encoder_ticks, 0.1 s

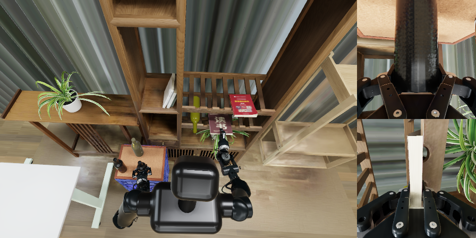R joints 24 -7 63 52 34 3 11, 571 -265 -356, 97 1 -22, -22 0 -97, 18. L joints 13 6 -59 -65 -127 -21 20, 321 327 -526, 84 21 -50, -24 97 0, 68. Camera -111 30 897, 52 2 -85, 5 -100 0
2323,1970,2761,2640,2430,2077,2172,18,2192,2117,1373,1305,609,1815,2274,68

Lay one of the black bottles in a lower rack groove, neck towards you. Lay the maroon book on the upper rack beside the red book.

2312,1966,2761,2656,2427,2090,2177,0,2200,2125,1375,1274,610,1799,2255,28
